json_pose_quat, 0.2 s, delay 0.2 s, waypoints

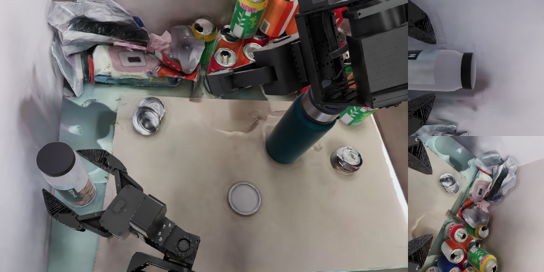R 464 76 301, 54 27 -80, 46 -89 0, 92. L 358 362 134, 57 82 0, 82 -57 1, 79. Camera 154 203 706, 42 -15 -89, -7 -99 14
{"right": {"position": [0.464, 0.076, 0.301], "rotation": [0.073, -0.921, -0.224, -0.309], "gripper": 0.092}, "left": {"position": [0.358, 0.362, 0.134], "rotation": [0.324, -0.627, -0.329, -0.627], "gripper": 0.079}}

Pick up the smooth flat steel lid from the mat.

{"right": {"position": [0.463, 0.075, 0.300], "rotation": [0.073, -0.922, -0.223, -0.308]}, "left": {"position": [0.352, 0.353, 0.134], "rotation": [0.325, -0.627, -0.328, -0.627], "gripper": 0.088}}
